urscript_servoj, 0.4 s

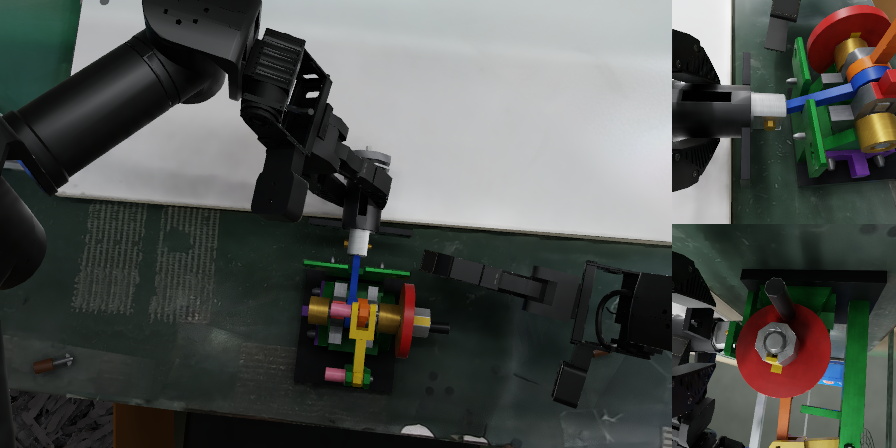R joints -91 -67 142 -107 50 -11 -39, 321 -101 62, 20 95 -24, -8 26 96, 54. L joints -77 26 -90 -66 -13 -57 -53, 402 -7 47, -20 -48 -85, 6 86 -50, 50. Camera 203 9 893, 18 2 -98, 9 -100 0
servoj([-1.5810, -1.1654, 2.4853, -1.8671, 0.8786, -0.1983, -0.6823]) # right
rq_move(128) # right
servoj([-1.3512, 0.4507, -1.5685, -1.1496, -0.2346, -1.0014, -0.9305]) # left
rq_move(137) # left

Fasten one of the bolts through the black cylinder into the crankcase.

servoj([-1.5848, -1.1684, 2.4881, -1.8664, 0.8807, -0.2025, -0.6819]) # right
rq_move(124) # right
servoj([-1.3474, 0.4688, -1.5688, -1.1903, -0.2329, -0.9780, -0.9346]) # left
rq_move(235) # left
